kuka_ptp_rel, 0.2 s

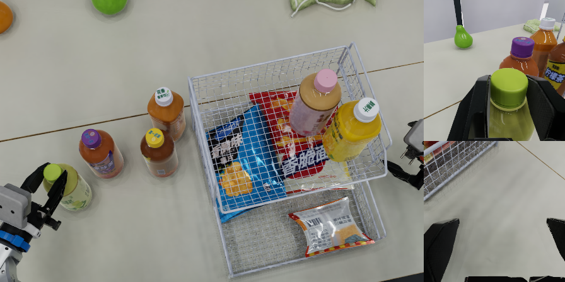R joints -27 -54 -6 43 7 0 63, 316 -343 62, 66 34 -67, 60 -77 21, 82. L joints -25 55 6 27 -45 4 -54, 368 256 157, 80 -58 -14, -59 -81 1, 28. Camera 90 60 942, 33 -7 -94, -22 -98 0

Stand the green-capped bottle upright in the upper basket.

L: PTP_REL {A1 0.58, A2 2.68, A3 1.65, A4 -4.40, A5 -2.06, A6 4.92, A7 1.00}
L: GRIP(0.0)
